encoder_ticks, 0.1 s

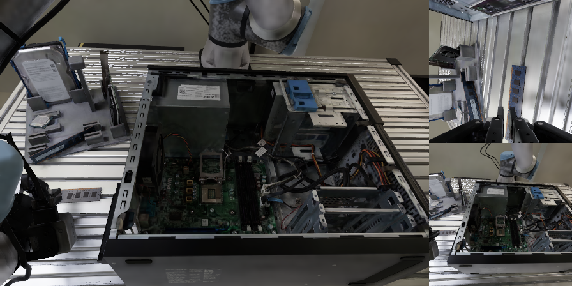R joints 54 -41 66 -74 -119 59, 483 -348 45, -76 -7 -64, 64 9 -77, 10. Camera 719 -109 469, -64 9 -76, 6 100 7
2664,1577,2801,1211,691,2722,10

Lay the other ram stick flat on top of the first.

2617,1414,3014,970,732,2494,19
